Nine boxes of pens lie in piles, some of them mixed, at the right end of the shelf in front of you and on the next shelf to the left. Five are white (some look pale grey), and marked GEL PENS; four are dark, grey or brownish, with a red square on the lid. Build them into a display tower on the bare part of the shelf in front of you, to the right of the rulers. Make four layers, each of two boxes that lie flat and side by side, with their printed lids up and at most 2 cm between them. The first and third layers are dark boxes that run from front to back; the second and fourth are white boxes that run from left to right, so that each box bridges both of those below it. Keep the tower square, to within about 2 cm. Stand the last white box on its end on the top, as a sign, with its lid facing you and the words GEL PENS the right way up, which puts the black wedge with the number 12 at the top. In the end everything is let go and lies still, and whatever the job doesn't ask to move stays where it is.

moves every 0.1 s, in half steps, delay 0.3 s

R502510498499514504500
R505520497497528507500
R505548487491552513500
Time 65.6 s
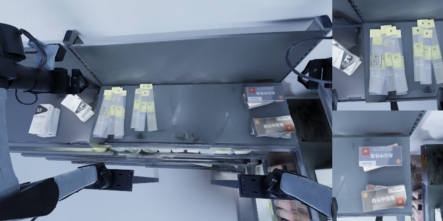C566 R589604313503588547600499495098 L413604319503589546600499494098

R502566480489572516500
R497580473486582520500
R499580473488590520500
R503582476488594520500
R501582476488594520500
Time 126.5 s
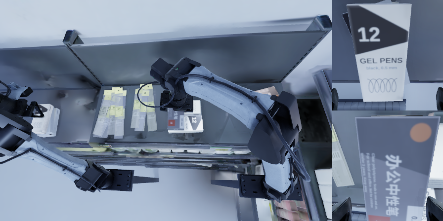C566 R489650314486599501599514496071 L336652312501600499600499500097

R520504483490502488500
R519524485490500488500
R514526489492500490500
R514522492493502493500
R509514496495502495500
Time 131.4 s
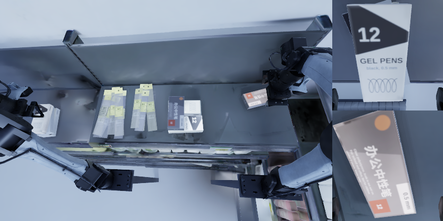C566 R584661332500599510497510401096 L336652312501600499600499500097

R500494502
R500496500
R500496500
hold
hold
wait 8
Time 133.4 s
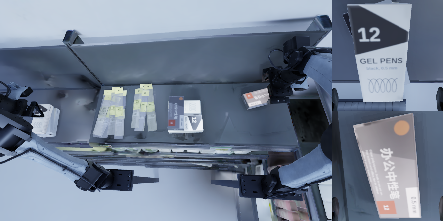C566 R585661335499599516509516402096 L336652312501600499600499500097

R495566495493492503500
R495548493493494503500
R493536493493496503500
R494532491493496503491
R494530487491496502491
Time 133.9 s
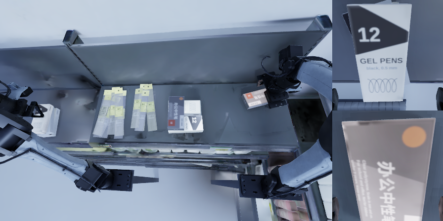C566 R585670335498599515520515403096 L336652312501600499600499500097

R494530487491496502487
R494530487491496502492
R494526489491498502481
R496516491496498501485
R497506495498498502460
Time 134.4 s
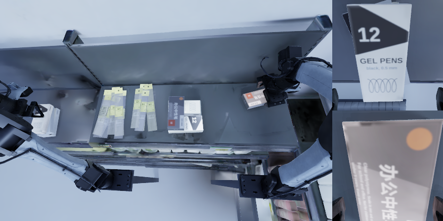C566 R585672335497599515521515404082 L336652312501600499600499500097

R497504493496500501463
R498494489496500501466
R497484485494500501468
R499458485496500501468
R499432482496500501468
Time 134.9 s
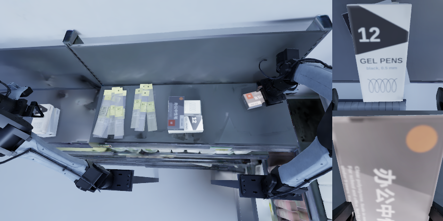C566 R585674335497599513522514403062 L336652312501600499600499500097

R500422490
R503418505508500500490
R506440513511500498490
R504466509511502498490
R504476509509502498490
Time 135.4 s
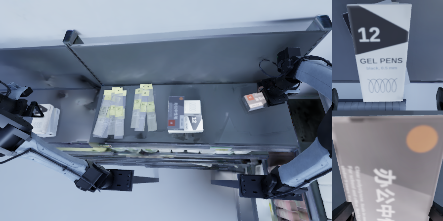C566 R584671332496600508522509403062 L336652312501600499600499500097

R504476509509502498490
R505476507509502498490
R505476507509502498490
R505476507509502498490
R504474509509502498490
R504474509509502498490
R504480509506502499490
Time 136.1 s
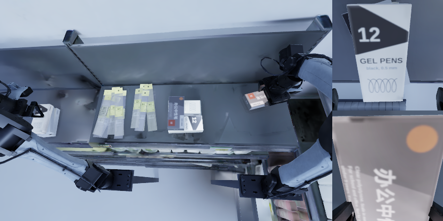C566 R584669332496600509523509403062 L336652312501600499600499500097

R503488507
R503494505
R501496504
R501496504
R501496504
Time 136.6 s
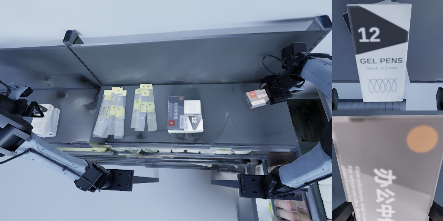C566 R585666332496599512523512403062 L336652312501600499600499500097

hold
hold
hold
hold
hold
R491500496498494500490
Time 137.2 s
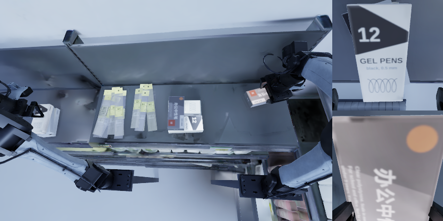C566 R585665333496599513522513403062 L336652312501600499600499500097

R481498492498488500490
R452490483498472500490
R430484474498458500490
R391472461498438500490
R371472449496426501490
R359472438494418501490
R356474435492416500490
R356474433492414500490
R357470438492414500490
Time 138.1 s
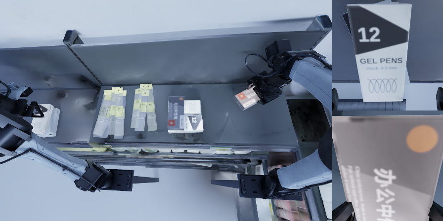C566 R568659330494599513550515415062 L336652312501600499600499500097

R360466446496416501490
R359466450498416502490
R367480452496420501490
R372494455492424498490
R399520464492442498490
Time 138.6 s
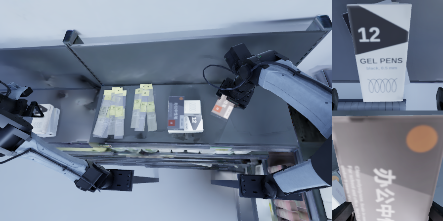C566 R538652320489599508587514453062 L336652312501600499600499500097

R420536472492456498490
R447552482494474499490
R457556492494486499490
R460546496496492499490
R464540495496494499490
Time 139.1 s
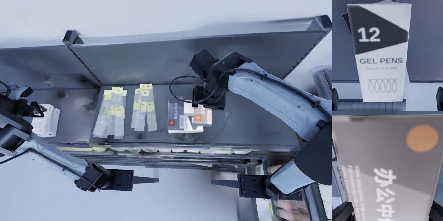C566 R516650313486599502599514490063 L336652312501600499600499500097

R473530493496494499490
R478520496
R484516497
R486516497
R486516497
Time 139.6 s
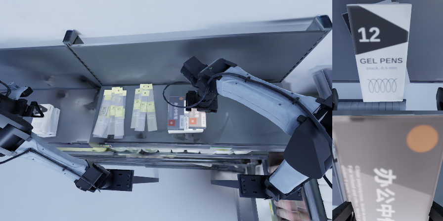C566 R512655313487599501599513494063 L336652312501600499600499500097

R486516497
R488514498
R492508498
R496502499
hold
hold
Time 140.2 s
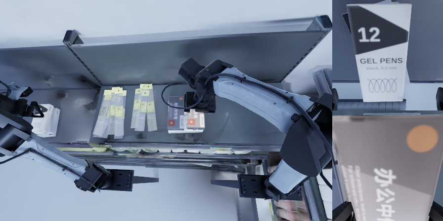C566 R510656313488599500599512495063 L336652312501600499600499500097

hold
R498508500 L495508505502500502500
R498514502 L490518510
R500522502 L485536513
R502526498 L482552517502502502500
R505524495 L488566512500502502493
R508520491 L492570509500500500493
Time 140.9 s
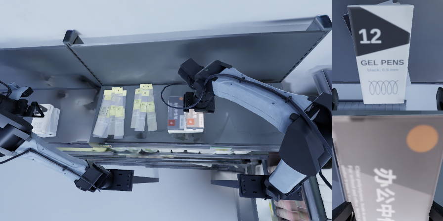C566 R509657313487599500599513496063 L335653313500600500600500500097

R508514491 L495554505502500502493
R508512491 L493540507502500502500
R508512491 L495524507502500502495
R508514489 L493512507
R508510491496500497514 L497508504500500500493
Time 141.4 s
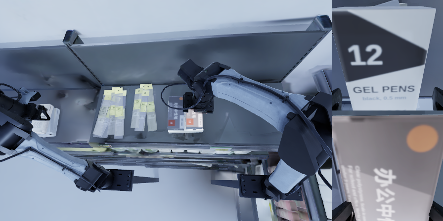C566 R509659314486599501599514496063 L335664313502600499600498500089

R505506493498500498507 L500508502500500500495
R507506493496500497509 L500508500498500500491
R505502495 L500508500498500500493
R507488493496500497500 L502506500498500500483
R510478490497500495500 L500506500498500500486
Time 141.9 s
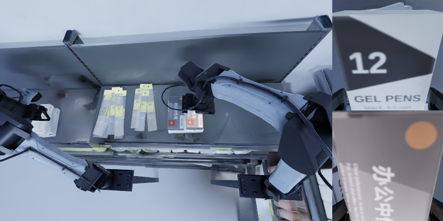C566 R509660313487599500599513496072 L334666314500600500600500500079

R510444490497500495500 L502504500498500500462
R510412492497500495500 L502504498498500498468
R507386497 L505494497498500498469
R505380497500500500500 L507484495497500495470
R507406493500500500500 L507458495497500495470
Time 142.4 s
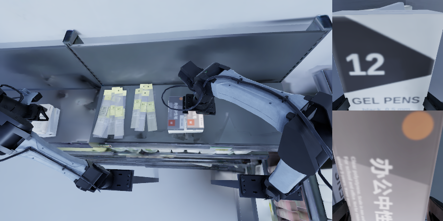C566 R510658312488599498599512495072 L334666314501600500600499500061

R507432493500500500500 L507434495
R510472492 L502430498500500500490
R509494496 L500432502
R507500497 L502464498502500502490
R506498499 L505486497
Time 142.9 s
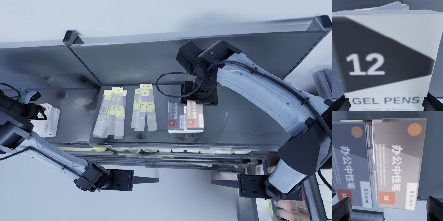C566 R509640313486599500599514496072 L334663314502600498600498500060

R504494501 L505494497
R504492501 L504490499
R504492501 L498482502
R504492501 L498480502
R504492501 L498480502
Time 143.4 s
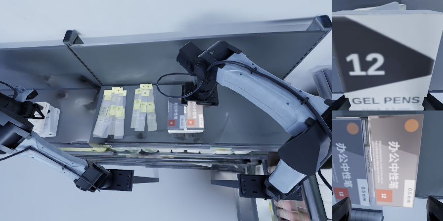C566 R509641313487599499599513496072 L334660314503600498600497500060

R504492501 L500482500
R502492500 L500482500
R502492500 L500482500
R500494500 L498480502
R500496502 L498480502
R500498500 L498484502
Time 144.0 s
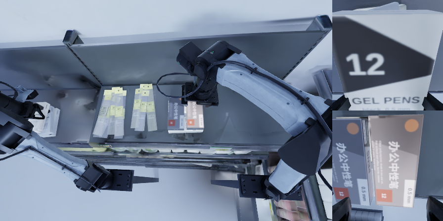C566 R509641313487599499599513496072 L334660314503600498600497500060

L498490502
L500496502
hold
hold
hold
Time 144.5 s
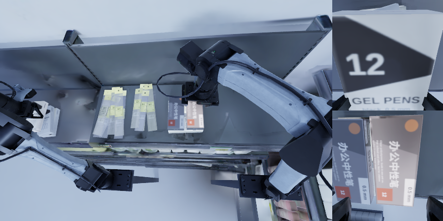C566 R509640313486599500599514496072 L334658314501600499600499500060

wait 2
R510500500500496498500 L508498502500504500490
R521500498500492498500 L516498503502508500490
R550500495501482496500 L544496504502516502490
R577500492501474494500 L570494505502522502490
R614500491504466491500 L606492508502534500490
R635500487504458489500 L628490512502540500490
R656500483503452484500 L647492510502546500490
R666502485503448484500 L655492510502548500490
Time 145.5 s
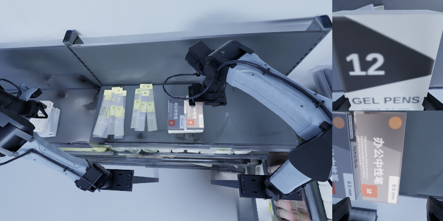C566 R517640311488599499599512503072 L343657314501600499600499493060

R660504484501450482500 L657494508502548500490
R652506483501452484500 L657494508500546500490
R621504485501458486500 L658498506498544498490
R598506486498464487500 L658500504498542498490
R567506491498474489500 L659502500496540497490
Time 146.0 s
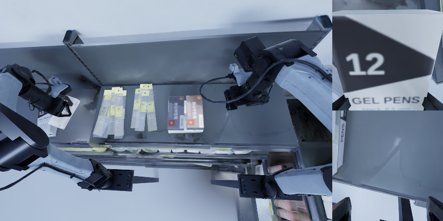C566 R549639309494600500597506522072 L375653316500600499593500462060

R545508490495482493500 L659500498496540497490
R524506492495488495500 L660500496494538499490
R513504494495492495500 L658500494492538498490
R509504494496494497500 L656500491492538498490
R507504493496496497500 L654498495492536500490
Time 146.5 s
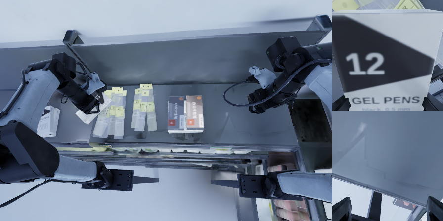C566 R565639307498600502593501536072 L410649319499600502573502432060

R507504495 L654494505494538501490
R505504495 L655500510491538502490
R505506495 L654506505491540502490
R503506496 L652508503491540504490
R503504496 L651510501491542504490
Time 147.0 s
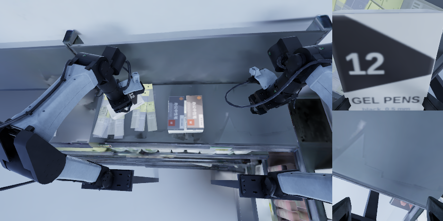C566 R566639307499600502592500538072 L445646319500600502547502412060

L650512503491542506490
L642516503491540506490
L634518503491538506490
L606528502493532507490
L581538501493526507490
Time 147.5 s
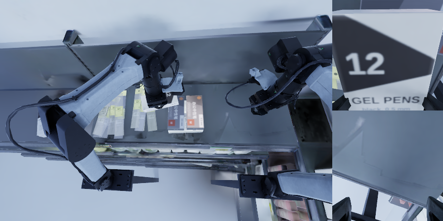C566 R566639307500600501592500539072 L480644321502600502517502401060

L541546498490518508490
L516550499490510508490
L500544498492506509490
L498536500493504507490
L498534500493504507490
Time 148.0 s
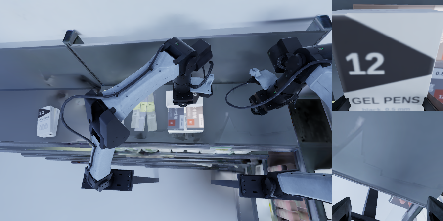C566 R566639306500600501592500539072 L501646322502600503499503400060

L498534500493504507490
L498534500493504507490
L498534500493504507490
L498530500495502505490
L496520499
L498508500
hold
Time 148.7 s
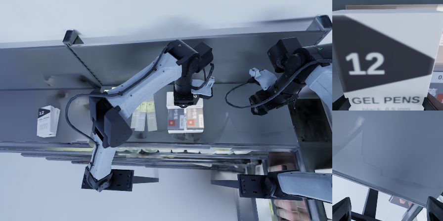C566 R566640306500600500592500539072 L501649322500600501498501400060

hold
L504506503
L506516503
L502522502
L500526500
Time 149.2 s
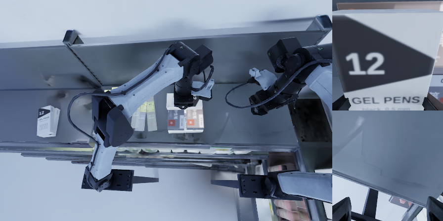C566 R566640306500600500592500539072 L501651322499600500497500400060

L500518500
L500508498
L498504498
hold
L498504498
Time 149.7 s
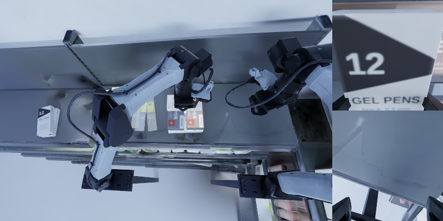C566 R566640306500600500592500539072 L501655322498600499497499400060

L498504498
L498504498498500500514
L498502498498500500508
L499502496498500502509
L499498496
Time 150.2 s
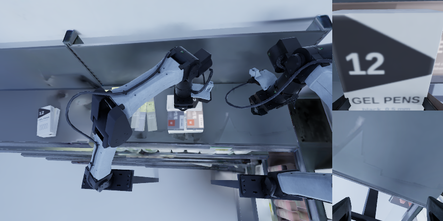C566 R566640306500600500592500539072 L501655322499600500497500400061

L495486493495500503500
L490472490495500505500
L493438493498500502500
L500414498
L502400500506500491500
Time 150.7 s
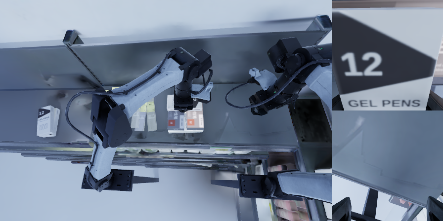C566 R566640306500600500592500539072 L500655322499600499497499400070

L496400497511500488500
L486428487506500491500
L490428490508500489500
L495446493508500491500
L497468493503500494500
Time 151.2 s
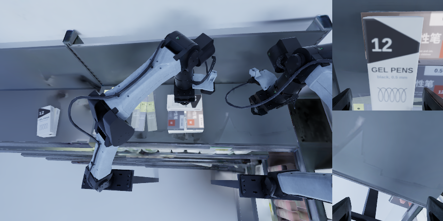C566 R566640306500600500592500539072 L502641323504600504497504400070

L497480495
L494482497
L497482495
L497482495
L497482495
